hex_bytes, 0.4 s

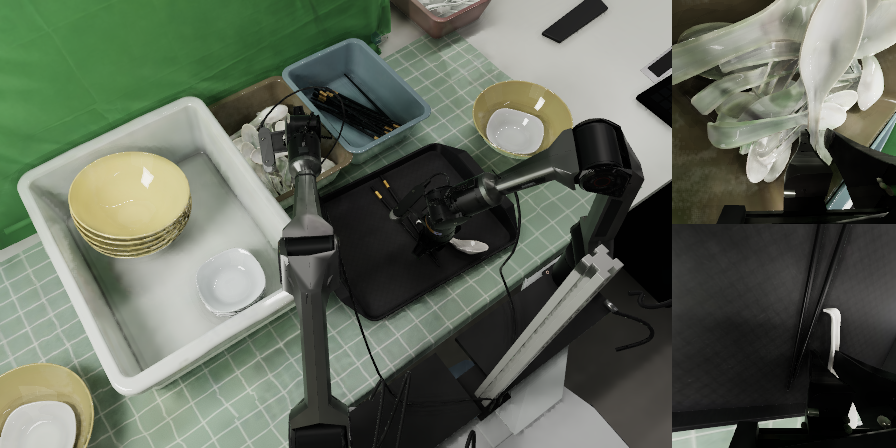R 210 1050 585, 12 96 26, 68 -27 68, 24. L -77 1009 791, -9 86 51, -14 -52 84, 26. Camera 1073, 0 86 51, 100 0 0

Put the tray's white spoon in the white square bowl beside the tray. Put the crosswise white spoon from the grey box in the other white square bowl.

8018098017FA7F1802FFF8057FA8018048017F6FFF
